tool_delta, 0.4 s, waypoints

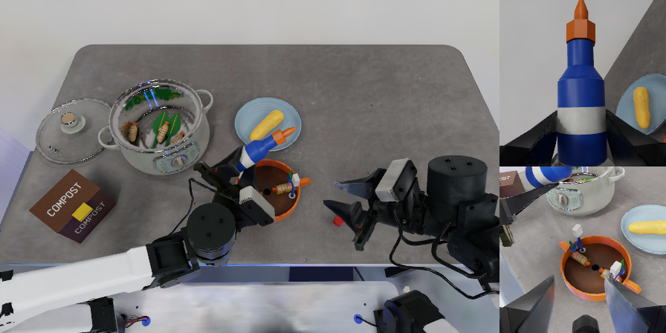R 149 483 203, -71 54 46, 60 13 79, 40. L -11 469 270, 28 10 95, 55 80 -24, 38. Camera 739, 0 88 47, 100 0 0

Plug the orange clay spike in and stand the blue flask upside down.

R448513488476499500501 L499506507494494537462
